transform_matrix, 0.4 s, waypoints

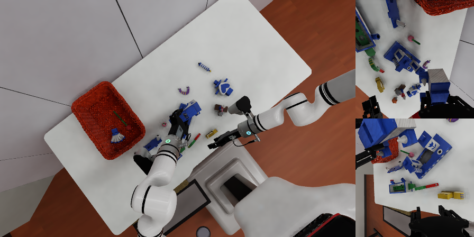R 263 -19 91, 9 67 -74, -2 -74 -67, 47. L 423 26 196, 36 -56 -75, 88 -6 47, 36. Camera 381 80 825, 8 -6 -100, -61 -79 0
right matrix: 0.996 -0.018 0.089 0.263 -0.073 -0.739 0.669 -0.019 0.053 -0.673 -0.738 0.091; gripper: 0.047
left matrix: 0.311 0.880 0.358 0.423 0.826 -0.065 -0.559 0.026 -0.469 0.470 -0.748 0.196; gripper: 0.036

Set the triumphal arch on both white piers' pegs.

right matrix: 0.996 -0.018 0.088 0.263 -0.072 -0.740 0.669 -0.020 0.053 -0.673 -0.738 0.091
left matrix: -0.114 0.937 0.330 0.421 0.839 0.269 -0.473 0.031 -0.532 0.223 -0.817 0.177; gripper: 0.000
